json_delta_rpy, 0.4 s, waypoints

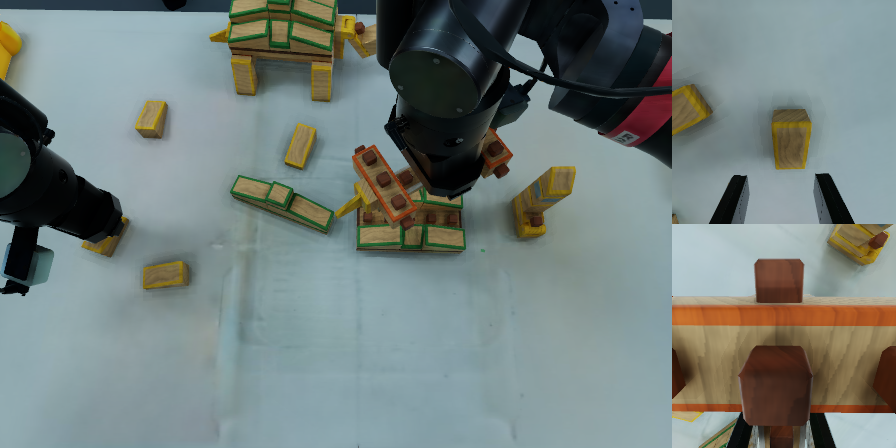R 372 -114 149, -2 -10 -99, -87 -49 7, 31. L 320 332 65, 0 -1 -100, 31 95 -1, 47. Camera 154 0 623, 29 0 -96, 2 -100 1

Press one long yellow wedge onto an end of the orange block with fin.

{"right": {"position": {"x": -0.2, "y": 0.1, "z": -0.1}, "grip": 0.00}, "left": {"position": {"x": 0.9, "y": 7.4, "z": -5.9}, "rotation": {"roll": 0.5, "pitch": 0.0, "yaw": 1.3}, "grip": 1.00}}
